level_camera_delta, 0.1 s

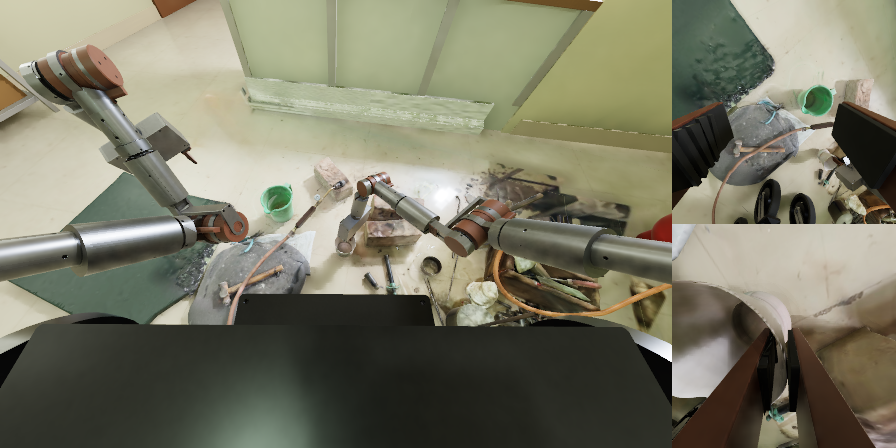R 64 826 392, -9 99 -12, 63 15 77, 8. L -440 465 437, 1 95 30, 78 -19 60, 72. Base. Camera 930, 0 88 48, 100 -1 0

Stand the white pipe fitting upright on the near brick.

R502490500500500500492 L500500500500500500500 B500500500
